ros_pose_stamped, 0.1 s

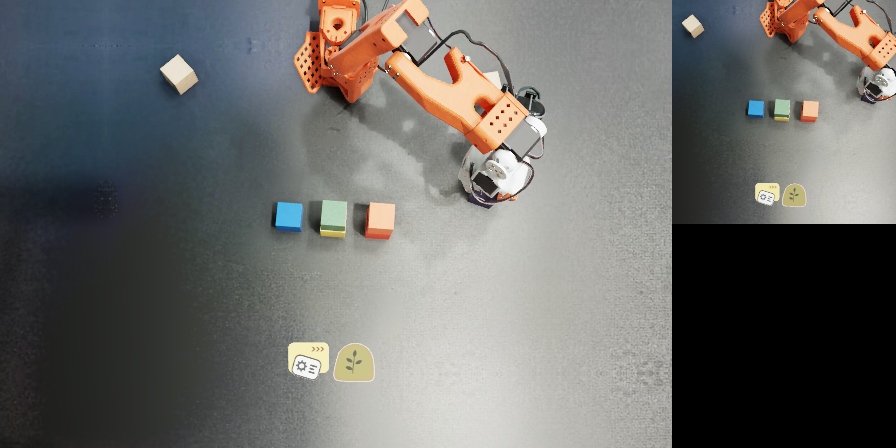R 146 194 19, 0 0 -100, -28 -96 0, 27. Camera 353 28 705, -22 -2 -98, -8 100 0
pose: {position: {x: 0.1457, y: 0.1941, z: 0.0192}, orientation: {x: -0.990, y: 0.139, z: -0.002, w: 0.001}}
gripper: {position: 0.0273}

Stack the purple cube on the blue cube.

pose: {position: {x: 0.1461, y: 0.1952, z: 0.0351}, orientation: {x: -0.990, y: 0.138, z: -0.004, w: 0.004}}
gripper: {position: 0.0171}
